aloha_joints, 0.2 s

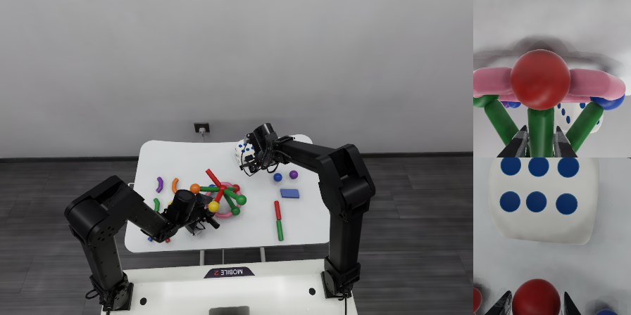R joints 24 113 71 -22 -2 3, 411 -117 88, 36 21 -91, 36 -93 -7, 33. L joints -40 107 25 45 5 -174, 281 38 57, 53 -58 -61, 74 67 1, 17. Camera -101 -23 925, 54 -2 -84, -5 -100 -1
[-0.704, 1.868, 0.439, 0.794, 0.079, -3.033, 0.20, 0.425, 1.966, 1.245, -0.392, -0.036, 0.054, 0.40]

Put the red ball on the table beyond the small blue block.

[-0.704, 1.868, 0.439, 0.794, 0.079, -3.033, 0.00, 0.298, 1.970, 1.126, -0.205, 0.018, 0.036, 0.00]
